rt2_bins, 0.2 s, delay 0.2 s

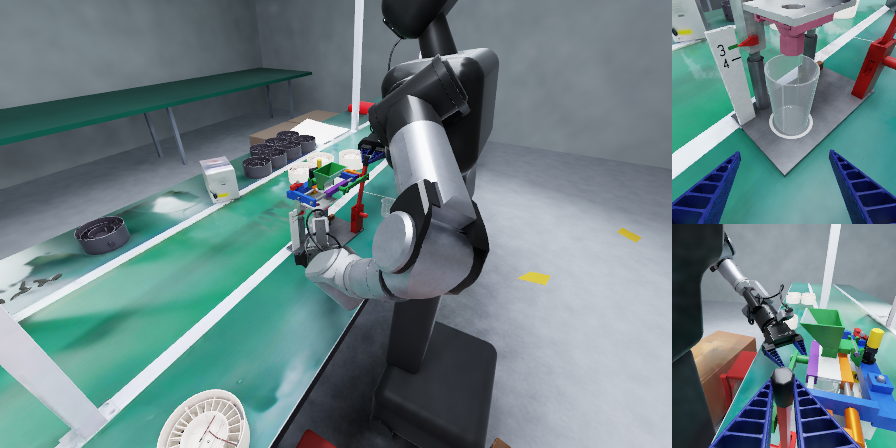R 210 -84 267, -12 99 -7, 99 12 5, 19. L 220 195 89, 60 -71 -38, -76 -65 0, 83. Camera -163 769 644, 41 -72 -56, -87 -50 0

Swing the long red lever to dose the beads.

0 128 127 128 130 128 128 217 128 128 128 128 128 128 48
